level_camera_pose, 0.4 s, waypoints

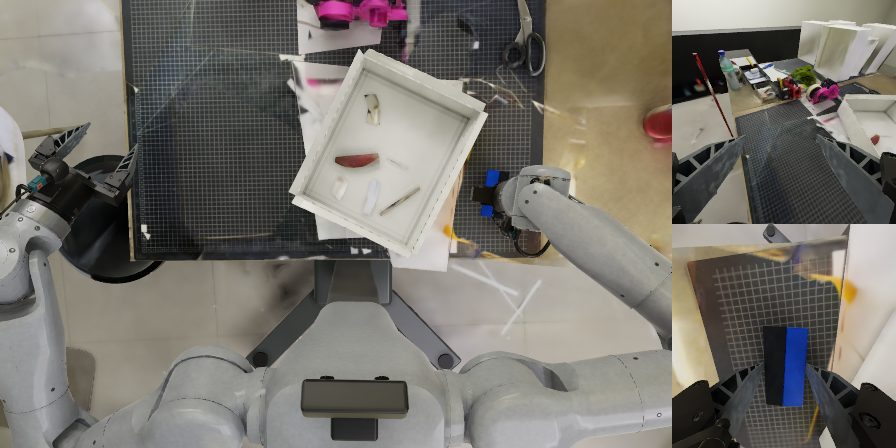R 299 1008 -22, 0 100 0, -99 0 11, 46. L -386 766 72, 33 56 76, 92 0 -40, 83. Camera 1049, -3 100 -8, 100 3 0
R575752244500600500401500511046 L404692268533556576592500460083

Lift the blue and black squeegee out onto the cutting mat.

R575759244500600499401500511000
